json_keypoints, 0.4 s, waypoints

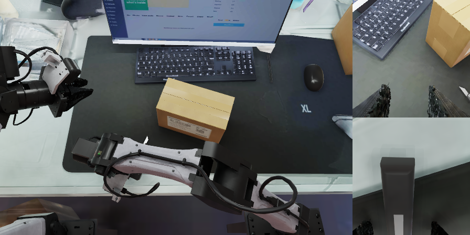R 195 103 15, 24 -11 -97, 46 89 1, 43. L 330 198 225, 42 -71 -57, -86 -51 0, 29. Camera -5 -3 813, 39 -3 -92, -5 -100 1
{"right": {"points": [166.9, 116.5, 131.2, 181.0, 75.5, 15.0, 209.8, 131.0, 15.7]}, "left": {"points": [279.6, 282.2, 293.6, 309.0, 184.9, 225.2, 351.3, 210.1, 225.2]}}

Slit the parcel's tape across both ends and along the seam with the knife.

{"right": {"points": [169.4, 115.9, 127.2, 192.4, 92.3, 11.4, 201.7, 110.1, 11.3]}, "left": {"points": [279.6, 282.1, 293.6, 321.4, 192.2, 225.3, 338.6, 202.4, 225.3]}}
